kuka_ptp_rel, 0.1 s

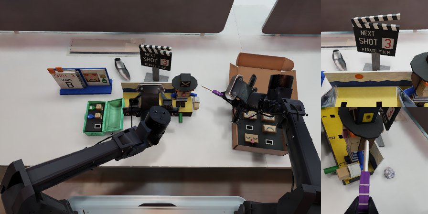R joints -9 85 71 -37 -47 -62, 385 -234 217, 51 66 -55, 85 -44 27, 10. L joints -55 93 70 -2 -52 -21, 372 18 249, 95 -1 -30, -1 -100 1, 56. Camera -2 -3 876, 46 -1 -89, 0 -100 1

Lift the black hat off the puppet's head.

R: PTP_REL {A1 2.58, A2 -5.03, A3 -7.33, A4 6.15, A5 5.82, A6 8.37}
R: GRIP(6.1)
L: GRIP(55.6)
